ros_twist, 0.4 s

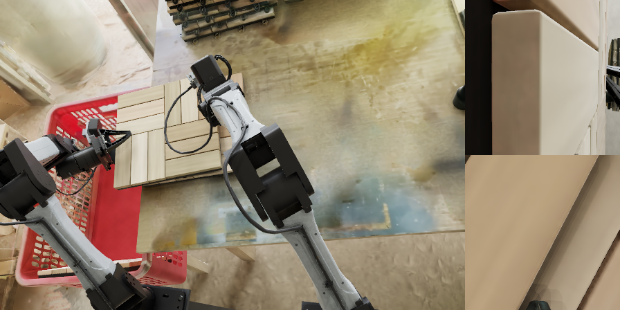R 495 106 47, 42 37 -83, 67 -75 0, 0. L 402 358 37, 56 -78 -28, 8 -28 96, 74. Camera -4 -213 857, 39 29 -88, 12 -96 -26

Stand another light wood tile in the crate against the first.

right_twist: {linear: {x: -0.002, y: 0.003, z: 0.000}, angular: {x: 0.00, y: 0.00, z: 0.00}}
right_gripper: {position: 0.000}
left_twist: {linear: {x: 0.001, y: 0.001, z: 0.002}, angular: {x: -0.02, y: 0.01, z: 0.00}}
left_gripper: {position: 0.000}
